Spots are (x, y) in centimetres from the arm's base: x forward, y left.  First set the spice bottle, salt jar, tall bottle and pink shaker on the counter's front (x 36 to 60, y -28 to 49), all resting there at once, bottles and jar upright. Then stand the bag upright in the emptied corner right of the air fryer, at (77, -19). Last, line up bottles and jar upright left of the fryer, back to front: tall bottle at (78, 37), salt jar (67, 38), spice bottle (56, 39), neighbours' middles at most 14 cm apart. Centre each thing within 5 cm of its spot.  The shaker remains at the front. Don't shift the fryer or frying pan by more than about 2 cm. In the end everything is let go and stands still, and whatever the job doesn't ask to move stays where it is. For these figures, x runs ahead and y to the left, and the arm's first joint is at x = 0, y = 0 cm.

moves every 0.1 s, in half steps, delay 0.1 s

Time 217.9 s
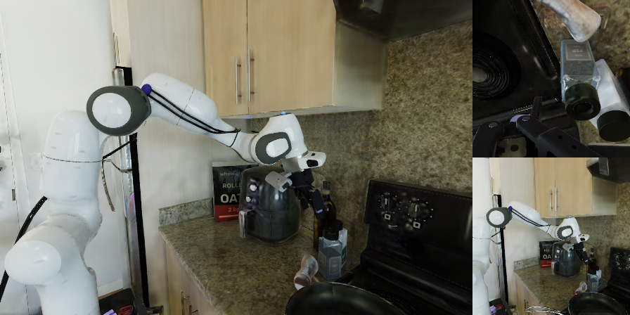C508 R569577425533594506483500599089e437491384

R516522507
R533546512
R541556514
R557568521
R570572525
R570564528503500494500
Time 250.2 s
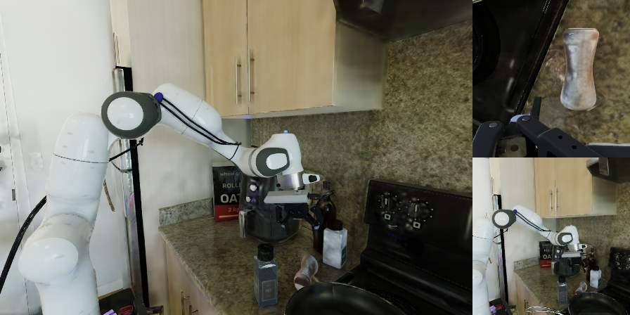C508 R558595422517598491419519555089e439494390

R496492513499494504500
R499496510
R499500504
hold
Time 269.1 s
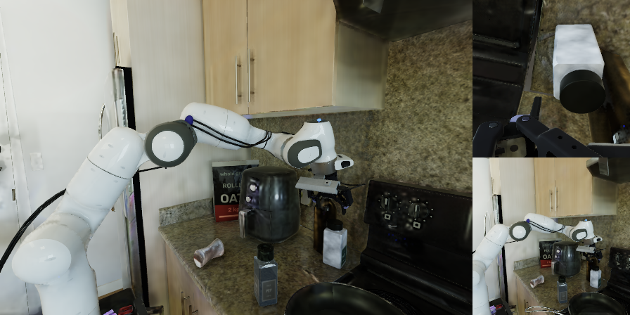C508 R591581443526594520431503573089e460511395

R516518501507500501500
R513514501
R509506503
R504500504
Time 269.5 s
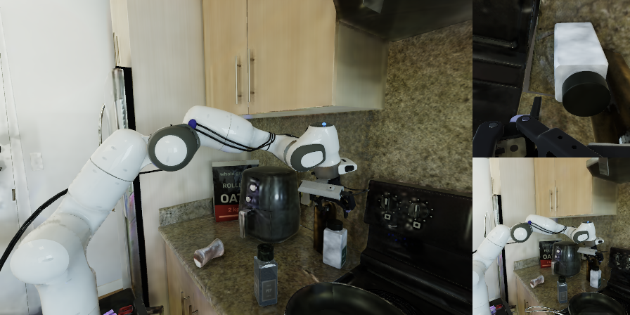C508 R593584443525594523431500573089e462513394

R502496504
R499496501
hold
hold
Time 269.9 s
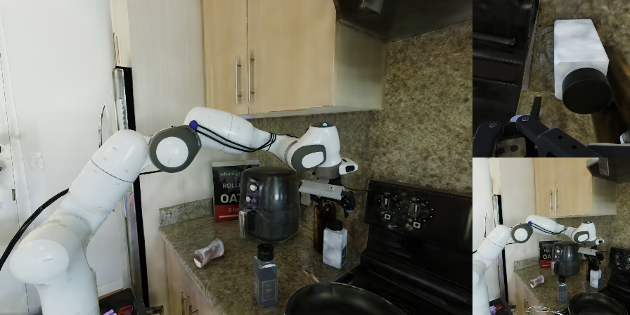C508 R594584443525594524431500573089e462514394

hold
hold
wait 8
R496498499
R496496499
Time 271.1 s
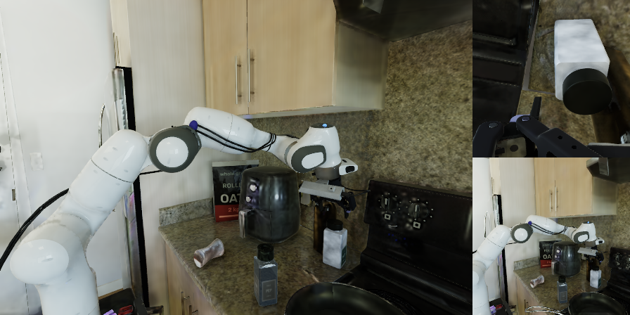C508 R594584443525594524431500573089e462514394

R497496500
hold
hold
hold
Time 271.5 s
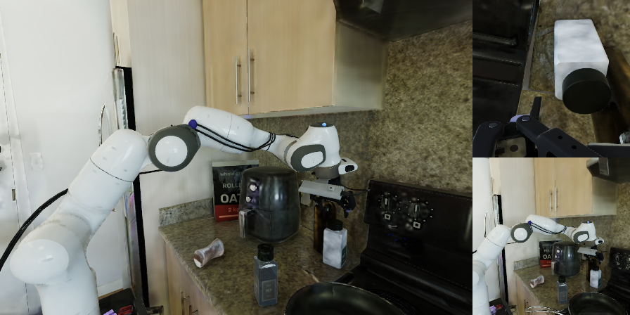C508 R594584443525594524431500573089e462514394

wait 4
R506528505500498500500
R510558515
R519578521500496500500
R526586525
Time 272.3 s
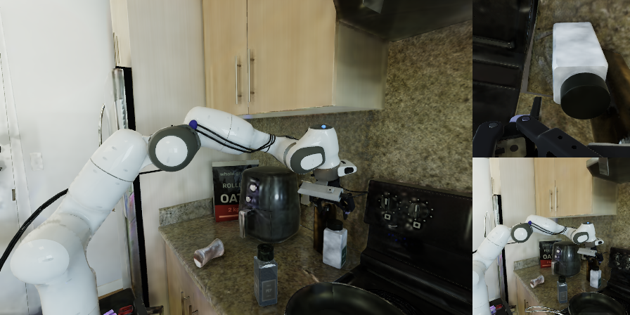C508 R593587443525594524431500573089e462514394

R532582525501494499500
R533562520501494499500
R532546519503494497500
R532532519503494497500
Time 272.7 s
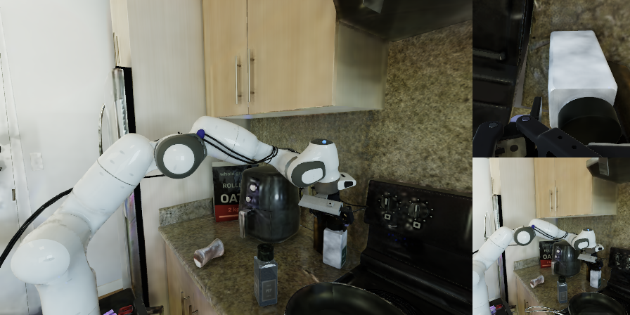C508 R594598445523594523431500572089e465519396

R532526519503496497500
R530524517503496497500
R529524516
R527524518
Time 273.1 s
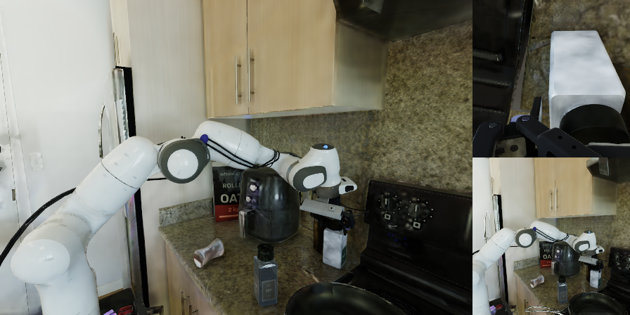C508 R595602446523594523430500572089e467522397

R526524516
R526524516
R525518515
R524514512
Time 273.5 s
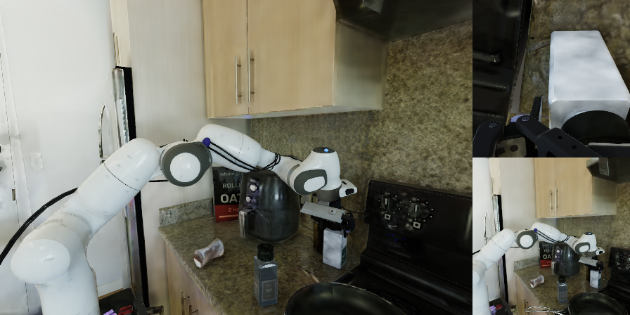C508 R596605447523594523430500571089e468523397

R523508511
R522506509
R520504511
R520506511
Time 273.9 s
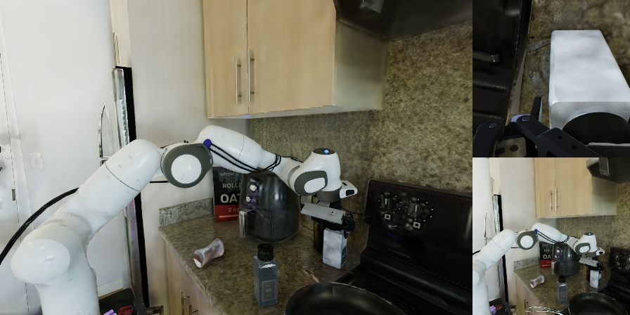C508 R597605448523594523430500571089e468525397

R519506509
R516502504
R511498500
R506494497
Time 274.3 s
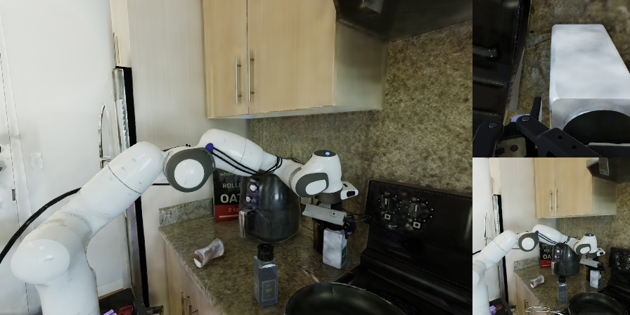C508 R598607449524594524429500571089e469527398

R501494499
R497496500
R494498500
R493500499
